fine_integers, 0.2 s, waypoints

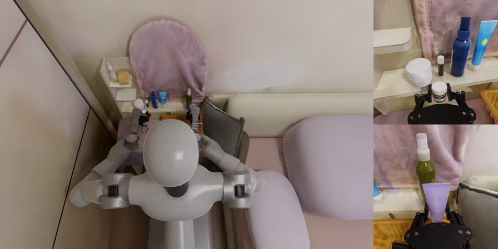R 549 -87 61, 96 2 -26, 2 -100 0, 34. L 559 230 31, 96 -11 -26, -11 -99 1, 30. Camera -162 -22 1141, 50 -2 -87, -1 -100 2
54945,-8656,6130,-24895,-256,-18993,3421,55935,23006,3108,24284,-1306,18631,2999

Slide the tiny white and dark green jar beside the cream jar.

54894,-8709,6038,-24916,-216,-19062,1926,55828,29351,2977,24174,-1599,18641,1666
